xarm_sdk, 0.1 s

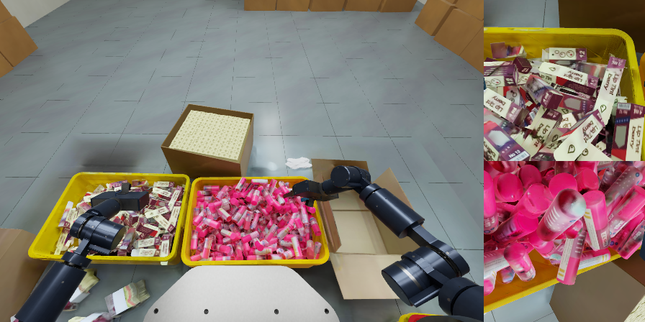R 587 -231 305, 22 47 -85, -7 88 47, 92. L 581 418 380, 74 1 -67, 0 -100 -1, 92. Base. Camera 154 0 1122, 62 0 -79, 0 -100 0
right.set_servo_cartesian([587.4, -230.9, 304.7, 151.1, 13.1, 177.2])
right.set_gripper_position(846)
left.set_servo_cartesian([581.3, 418.4, 380.1, -179.3, -47.6, -0.2])
left.set_gripper_position(850)
base.move(0.0, 0.0, 0.0)

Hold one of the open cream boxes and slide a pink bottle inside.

right.set_servo_cartesian([585.9, -228.0, 304.2, 149.6, 9.0, 171.7])
left.set_servo_cartesian([581.2, 418.5, 380.1, -179.2, -47.7, -0.3])
left.set_gripper_position(841)
base.move(-0.1, 0.0, 0.0)
